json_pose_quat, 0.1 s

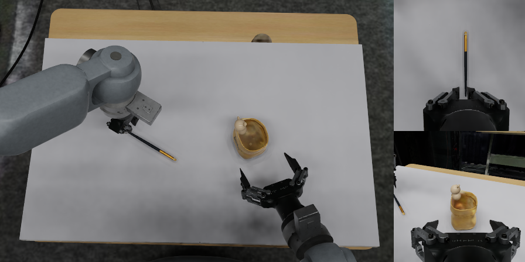R 358 -134 70, 81 31 -50, 36 -93 0, 102. L 438 159 41, 1 0 -100, -86 50 -1, 15. Camera 98 3 1115, 30 1 -96, 2 -100 0
{"right": {"position": [0.358, -0.134, 0.070], "rotation": [0.090, -0.852, -0.157, -0.491], "gripper": 0.102}, "left": {"position": [0.438, 0.159, 0.041], "rotation": [0.005, -0.498, 0.867, -0.005], "gripper": 0.015}}

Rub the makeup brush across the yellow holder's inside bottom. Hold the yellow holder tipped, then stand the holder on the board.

{"right": {"position": [0.386, -0.124, 0.053], "rotation": [0.094, -0.852, -0.164, -0.489]}, "left": {"position": [0.432, 0.160, 0.021], "rotation": [0.000, -0.498, 0.867, -0.001]}}
